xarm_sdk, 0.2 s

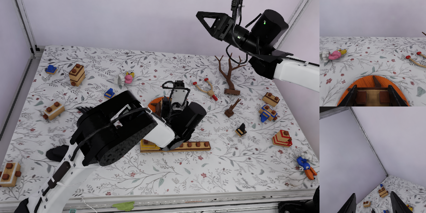R 479 -26 380, 51 85 14, 78 -38 -50, 53. L 402 17 92, 97 0 -23, 0 -100 1, 45. Camera -122 206 699, 62 -18 -77, -10 -98 15
right.set_servo_cartesian([479.3, -26.2, 379.7, -74.1, -58.7, -44.5])
right.set_gripper_position(470)
left.set_servo_cartesian([402.1, 16.6, 92.0, 178.6, -76.4, 1.3])
left.set_gripper_position(402)

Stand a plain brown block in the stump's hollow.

right.set_servo_cartesian([479.4, -26.4, 379.7, -74.2, -58.7, -44.4])
right.set_gripper_position(476)
left.set_servo_cartesian([403.4, 16.9, 77.2, 180.9, -73.8, -1.3])
left.set_gripper_position(291)
